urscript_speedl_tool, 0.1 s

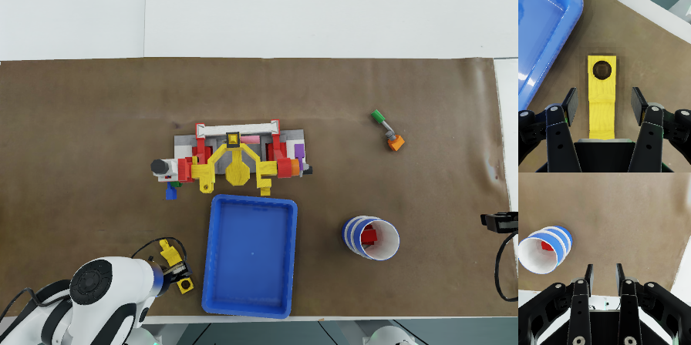R 456 551 -26, 0 100 0, 100 0 9, 31. L -233 805 -205, 12 96 -24, -88 0 -48, 62. Camera 858, 0 99 12, 100 0 0

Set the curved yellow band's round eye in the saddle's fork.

speedl(in_tool([0.000, 0.000, 0.000, 0.00, 0.00, 0.00]), a=5) # right
rq_move(164) # right
speedl(in_tool([-0.001, 0.002, 0.036, 0.00, 0.00, 0.00]), a=5) # left
rq_move(73) # left
